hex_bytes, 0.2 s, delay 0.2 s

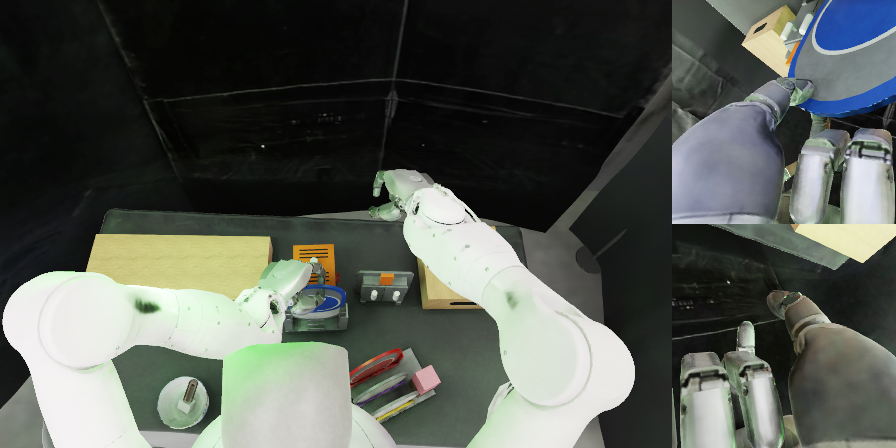R 101 875 528, -37 91 19, -26 9 -96, 27, tips -48 -77 198, -45 -111 197, -26 -78 97, -6 -80 91, 13 -86 80. L -8 958 367, 51 85 15, -14 -10 99, 4, tips -39 89 189, -40 101 189, -25 78 97, -4 81 92, 15 85 82. Camera 1220, 2 88 48, 100 -2 0

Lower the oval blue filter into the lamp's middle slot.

800800800800800800B2A8008008008008008008008008008008008008008008008497FA88A7F97FC800FFF800800800800800800800800800800800800800800800
